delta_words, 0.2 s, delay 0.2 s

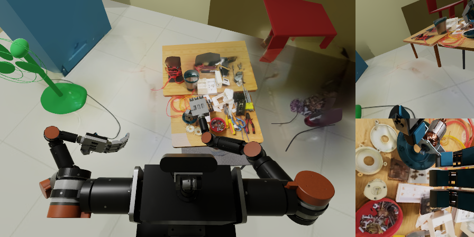R 76 1211 707, 9 100 1, -40 5 -92, 20, tips -99 -65 136, -98 -110 135, -62 -109 119, -38 -126 117. L -470 1143 528, -2 35 94, 100 1 2, 145, tips -104 35 147, -157 205 127, -127 222 126, -95 235 127. Camera 1303, -2 87 49, 100 2 0

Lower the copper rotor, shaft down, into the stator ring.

R up 21 tipaway 0 close 1t500500500i500500500m500500500r500500500 L close 1t500500500r500500500
